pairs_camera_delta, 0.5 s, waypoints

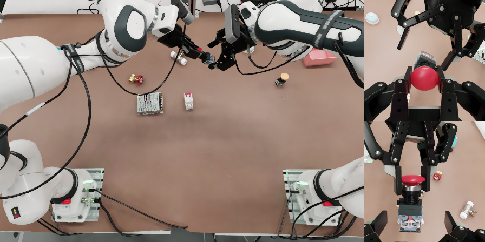R 100 -234 796, -69 23 69, 2 -94 33, 88. L 63 -239 763, 73 23 64, 30 74 -61, 40. Camera 1030, -3 -33 -95

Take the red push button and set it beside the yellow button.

L: position x=+1 y=-6 z=+0 rotation rx=-0.2 ry=-0.4 rz=+0.1 grip=-39
